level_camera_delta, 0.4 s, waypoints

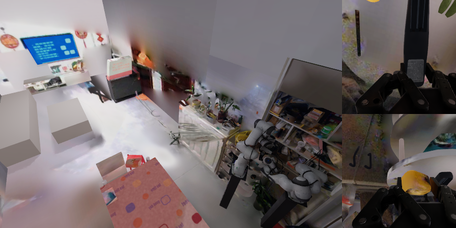R 1232 1771 1269, 43 77 47, -75 1 67, 56. L 1263 1793 1424, -2 100 2, -78 -3 63, 42. Camera 1805, 0 61 79, 100 0 0

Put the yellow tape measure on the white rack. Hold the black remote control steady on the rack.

R513515512504502498460 L499506499499500501460
